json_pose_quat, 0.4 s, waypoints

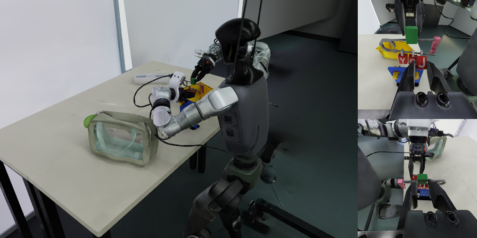R 240 -67 219, 5 87 -49, 99 -9 -5, 20. L 225 -22 176, -21 -93 -31, -98 19 8, 19. Camera -434 949 760, 51 -69 -52, -80 -60 0
{"right": {"position": [0.240, -0.067, 0.219], "rotation": [0.357, -0.647, -0.572, -0.357], "gripper": 0.020}, "left": {"position": [0.225, -0.022, 0.176], "rotation": [0.475, 0.532, -0.608, 0.347], "gripper": 0.019}}

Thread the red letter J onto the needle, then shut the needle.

{"right": {"position": [0.237, -0.067, 0.217], "rotation": [0.342, -0.639, -0.583, -0.366], "gripper": 0.007}, "left": {"position": [0.227, -0.021, 0.188], "rotation": [0.519, 0.572, -0.564, 0.293], "gripper": 0.007}}
